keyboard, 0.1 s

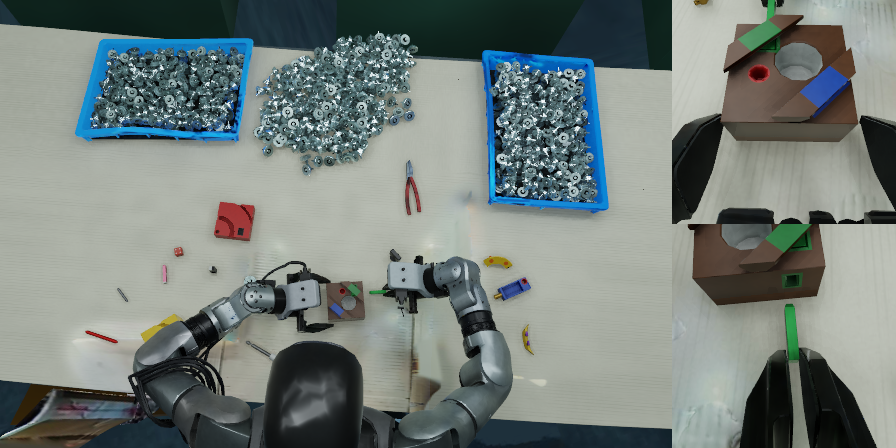R 114 1133 229, -69 72 -4, 1 7 100, 5. L -8 1129 203, 83 56 5, 6 0 -100, 81. Camera 1158, 1 95 31, 100 -1 0

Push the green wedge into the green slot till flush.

R> x5 L> d2 f1
